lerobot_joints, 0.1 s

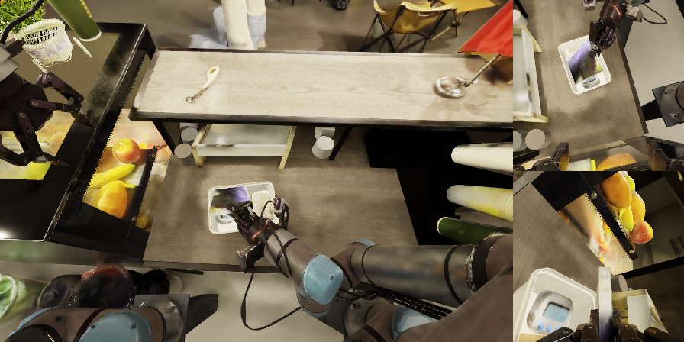R joints 118 -75 156 -232 -74 102, 293 87 156, 61 64 -47, 55 8 83, 16. L joints 88 -107 92 -70 -107 -76, 339 346 418, -8 -28 -96, -96 26 0, 83. Camera 109 21 747, 46 -1 -89, -1 -100 0
{"right_j1.pos": 118.2, "right_j2.pos": -75.3, "right_j3.pos": 155.8, "right_j4.pos": -231.8, "right_j5.pos": -73.5, "right_j6.pos": 102.4, "right_grip.pos": 18, "left_j1.pos": 87.7, "left_j2.pos": -106.8, "left_j3.pos": 91.5, "left_j4.pos": -70.5, "left_j5.pos": -107.0, "left_j6.pos": -75.9, "left_grip.pos": 95}

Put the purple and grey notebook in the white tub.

{"right_j1.pos": 119.5, "right_j2.pos": -75.2, "right_j3.pos": 155.6, "right_j4.pos": -231.9, "right_j5.pos": -75.6, "right_j6.pos": 103.9, "right_grip.pos": 0, "left_j1.pos": 87.7, "left_j2.pos": -106.8, "left_j3.pos": 91.5, "left_j4.pos": -70.5, "left_j5.pos": -107.0, "left_j6.pos": -75.9, "left_grip.pos": 94}
